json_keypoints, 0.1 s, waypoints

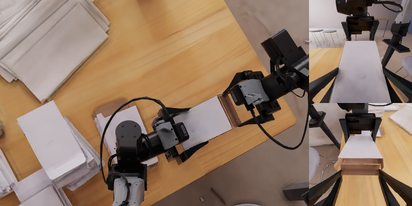R 302 -164 101, 8 77 -63, 99 -11 -2, 82. L 315 -59 83, -13 -98 -17, -99 13 2, 86. Camera 206 120 1264, 17 -11 -98, -52 -86 0
{"right": {"points": [292.4, -256.1, 176.8, 250.7, -157.9, 101.8, 352.3, -169.4, 100.0]}, "left": {"points": [330.8, 58.1, 102.6, 262.7, -52.5, 83.7, 368.1, -65.9, 81.3]}}

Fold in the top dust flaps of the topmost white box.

{"right": {"points": [291.8, -257.1, 175.8, 250.6, -159.5, 100.3, 350.7, -171.2, 97.8]}, "left": {"points": [330.3, 57.4, 102.2, 265.4, -53.9, 82.3, 366.8, -66.0, 81.0]}}
